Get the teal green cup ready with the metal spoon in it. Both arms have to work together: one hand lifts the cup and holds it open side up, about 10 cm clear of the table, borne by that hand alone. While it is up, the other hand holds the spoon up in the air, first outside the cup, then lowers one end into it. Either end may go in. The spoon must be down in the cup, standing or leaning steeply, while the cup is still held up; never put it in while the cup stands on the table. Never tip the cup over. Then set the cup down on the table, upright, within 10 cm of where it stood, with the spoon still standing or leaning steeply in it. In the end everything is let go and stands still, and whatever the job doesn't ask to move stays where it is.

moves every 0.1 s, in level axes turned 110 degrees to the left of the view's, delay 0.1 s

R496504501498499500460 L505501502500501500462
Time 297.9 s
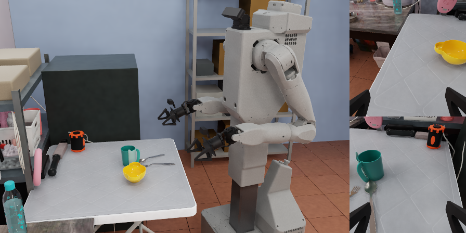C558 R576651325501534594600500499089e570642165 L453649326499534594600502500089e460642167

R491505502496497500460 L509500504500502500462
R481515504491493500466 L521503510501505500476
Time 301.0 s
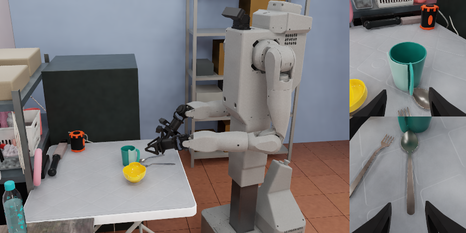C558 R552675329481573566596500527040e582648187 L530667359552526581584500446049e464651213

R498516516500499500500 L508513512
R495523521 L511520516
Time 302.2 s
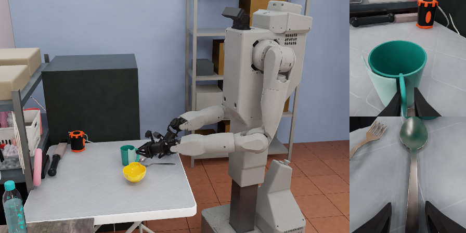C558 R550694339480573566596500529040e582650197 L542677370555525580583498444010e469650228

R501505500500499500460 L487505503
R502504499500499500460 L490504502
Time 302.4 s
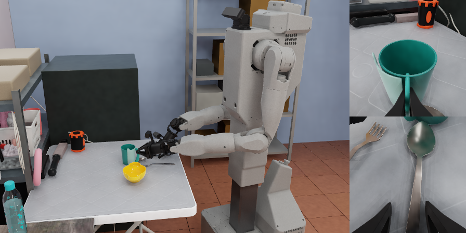C558 R549694339479572566596501529032e582650197 L541677371555525580583499444005e468650228

R504504499499500499476 L494503501
R504504498499501498488 L496503500
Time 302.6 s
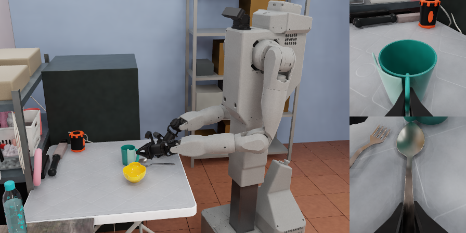C558 R549694340478571566596502530013e582650197 L539677371554525580583500444005e467650228

R502504498499501498488 L498502499
R501503498499500499488 L498502499
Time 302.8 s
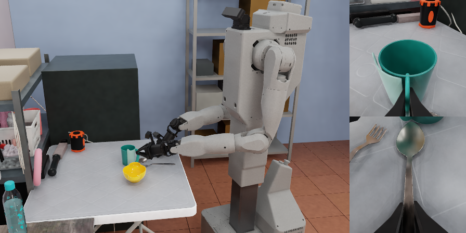C558 R550694340479572567596501529013e582650197 L539677371554525580583500444005e467650228

R502503499 L499502500
R501502499
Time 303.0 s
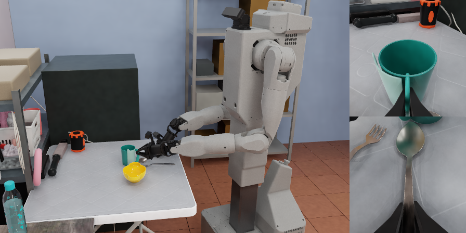C558 R550694340479572567596500529013e582650197 L539677371554525580583500444005e467650228

R500502499
L499502499
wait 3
L500497500
L500494500
L500485501
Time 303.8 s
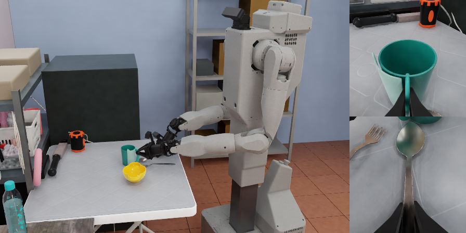C558 R550694340480572566596500529013e582650197 L539677371554526580583500444005e467650228

L500477501501502500496
R500496499 L500467502502505499496e487499507
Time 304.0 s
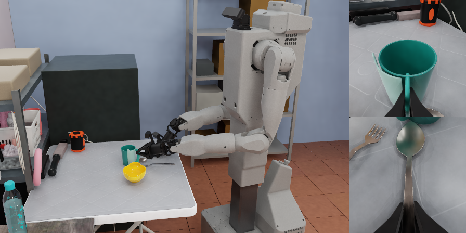C558 R550694340480572566596500529013e582650197 L538676371554528579583500444005e466650228

R500491500 L499462503502507499496
R500479500500499499490 L496459507502511499496
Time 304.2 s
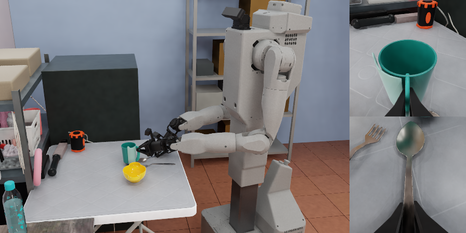C558 R550693340480572566596500529013e582650197 L538671371557528577580499441005e463650229

R498467501502498498490 L497459508502515499496
R498452503504494494490 L494465511503519500496
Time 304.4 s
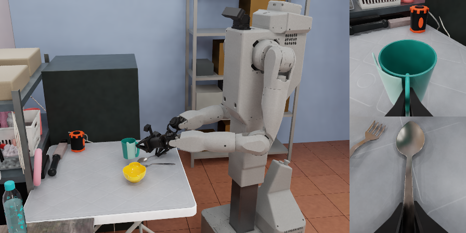C558 R551691339481575564596499529013e583650197 L538664371565528571574498433005e459649233

R498443504505490491490e537495515 L492470513503523500496
R499440505508485487490e576483529 L490476514502524500496
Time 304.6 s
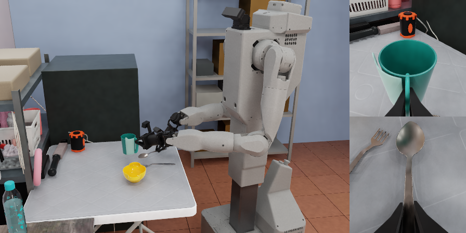C558 R550684337483576563594494533013e587649198 L537659372575527560563498422005e453647240

R502457508506490490490 L492485512502513500496
R504454506505486485490e639436583 L494485511502513500496
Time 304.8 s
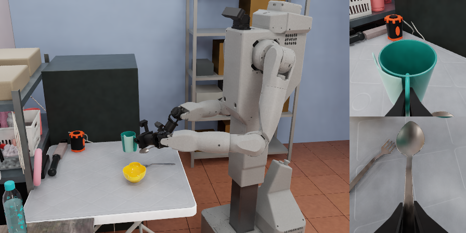C558 R550676338483574565591487539013e597647202 L535656375583528549551499414005e448644248

R502443502504479477490e659399616 L501488503501517499496
R505428501504472469490e667360646 L499489507501517500496
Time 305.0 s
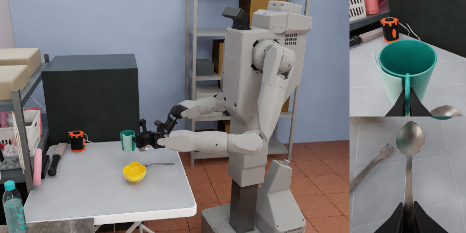C558 R549673339483574565589484543013e607644208 L535655375588528539541498409005e445641253

R514415501505467461490e666317671 L494485513503509499496
R524407497505463453490e658273689 L497487508503506499496
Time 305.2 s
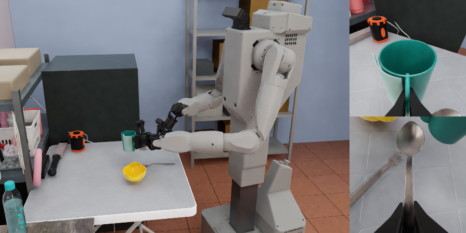C558 R544668341480573566585480548013e615641216 L533654377591528530532498405005e444638258

R534400493504458445490e646228700 L503491501502503499496
R544393488504453439490e637197696 L505497498
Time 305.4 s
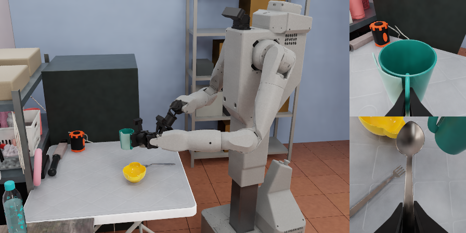C558 R538661343477571567581476554013e620637225 L532651379592527529530500404005e443636262

R558404486504458440490e629203679 L505498498
R571414484503463441490e624210664 L504497498
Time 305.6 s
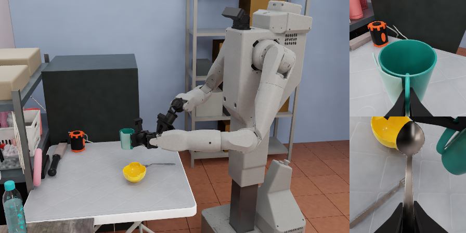C558 R532656344473569567576473559013e623634233 L532651378592527528529500404005e443636262

R583423483503467442490e619217648 L505498497
R593429483502471444490e614225634 L506499496
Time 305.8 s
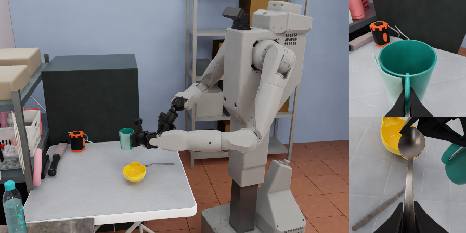C558 R525652343469569566569469565013e627629242 L532651379592527529530501404005e443636262

R604438485502476445490e609234619 L505499497
R611446484501479447490e604243605 L504499497
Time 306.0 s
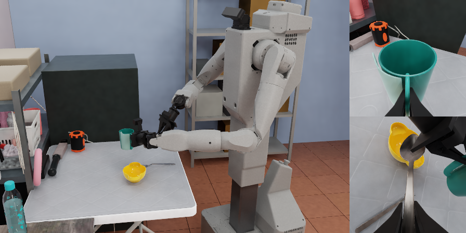C558 R523650344469568566566465567013e628625247 L532651379592527529530501404005e443636262

R614450483500482449490e598253593 L504500497
R617454484500485452490e592264581 L504500497
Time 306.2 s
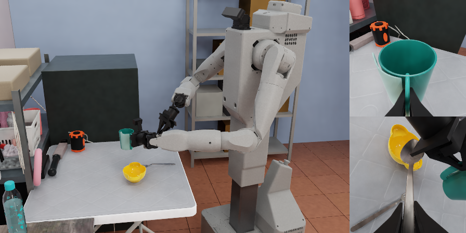C558 R522647344469568566561461569013e631620253 L531651379592527529530501405005e443636262

R620460484499488454490e587275569 L505500497
R622465484498491456490e583286558 L505500497
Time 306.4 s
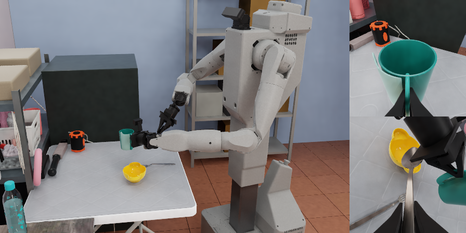C558 R521644344469568566557457570013e634614259 L531651379592527528529501404005e443636262

R624470486498493458490e578298547 L503499499
R630475491499497460500e574310537 L501496502
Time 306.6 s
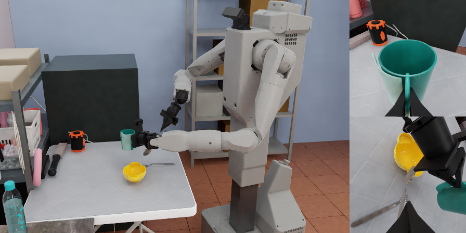C558 R517642342466569564551456574000e636608264 L533652377592528527528500404005e443636261

R634477496499500461500e571321527 L500495503
R631479498499502464500e566334520 L500496502
